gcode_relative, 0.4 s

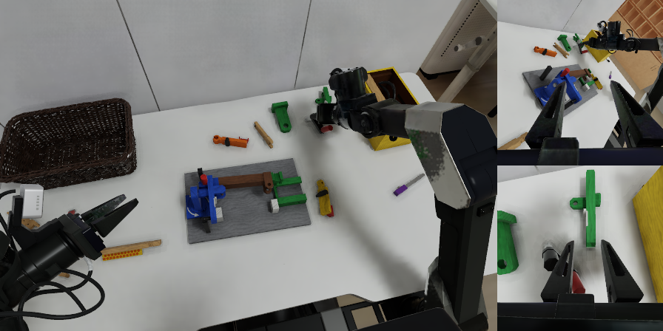R 517 -289 50, 70 -12 -71, -19 -98 -2, 30. L 275 194 226, 58 -79 -18, -56 -55 62, 50. Camera 43 44 671, 49 -11 -86, -22 -98 0

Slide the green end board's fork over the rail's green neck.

T1 G91 G1 X4.5 Y-1.7 Z-4.5 A0.0 B0.2 C0.0 S30.1
T2 G91 G1 X0.0 Y0.0 Z0.0 A0.0 B0.0 C0.0 S50.2
